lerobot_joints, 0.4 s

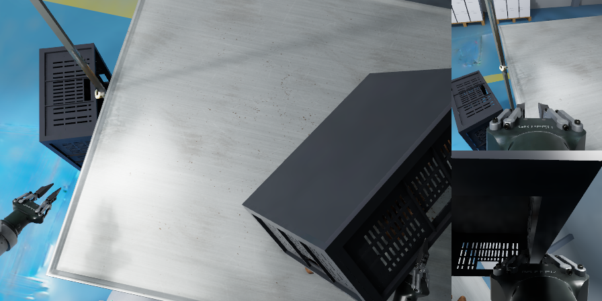R joints -108 59 80 100 -9 34 -1, 369 -624 342, 96 -8 28, -29 -46 84, 16. L joints 66 30 37 -140 -78 -29 -20, 337 320 175, 78 -22 -59, -28 -96 -2, 24. Camera 200 -196 1350, 28 6 -96, 20 -98 0
{"right_j1.pos": -107.7, "right_j2.pos": 59.2, "right_j3.pos": 80.4, "right_j4.pos": 100.3, "right_j5.pos": -8.6, "right_j6.pos": 34.2, "right_j7.pos": -1.3, "right_grip.pos": 16, "left_j1.pos": 65.7, "left_j2.pos": 30.1, "left_j3.pos": 36.5, "left_j4.pos": -139.5, "left_j5.pos": -78.1, "left_j6.pos": -28.7, "left_j7.pos": -20.0, "left_grip.pos": 24}

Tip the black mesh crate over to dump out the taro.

{"right_j1.pos": -108.5, "right_j2.pos": 55.5, "right_j3.pos": 79.9, "right_j4.pos": 114.5, "right_j5.pos": -18.8, "right_j6.pos": 19.5, "right_j7.pos": -5.1, "right_grip.pos": 0, "left_j1.pos": 65.7, "left_j2.pos": 30.1, "left_j3.pos": 36.5, "left_j4.pos": -139.5, "left_j5.pos": -78.1, "left_j6.pos": -28.7, "left_j7.pos": -20.0, "left_grip.pos": 25}
